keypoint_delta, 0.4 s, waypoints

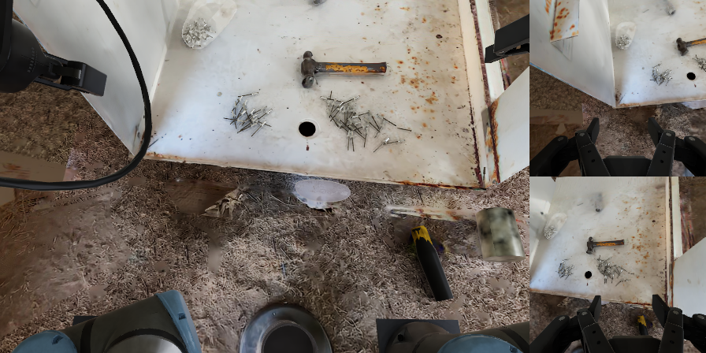R 345 380 337, -13 90 41, 99 14 0, 75. L -267 382 300, 0 90 43, 98 9 -19, 74. Camera 750, -1 92 38, 100 1 0

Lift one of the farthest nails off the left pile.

R489561572471486472437513476 L600565520480512464520504495
